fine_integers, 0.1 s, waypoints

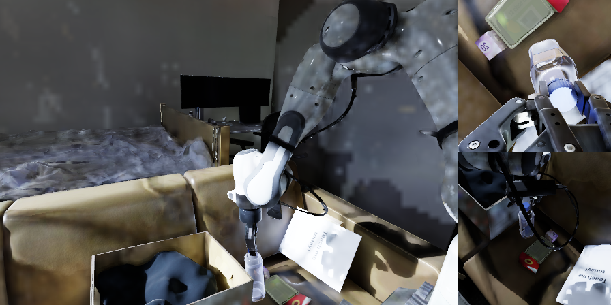R 482 40 -69, -12 -5 -99, -73 68 5, 33. Camera -3 459 470, 80 -52 -29, -54 -84 2
48235,3975,-6852,12087,-27584,5,3286

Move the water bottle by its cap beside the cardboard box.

49097,4993,-7749,12447,-27161,466,2005
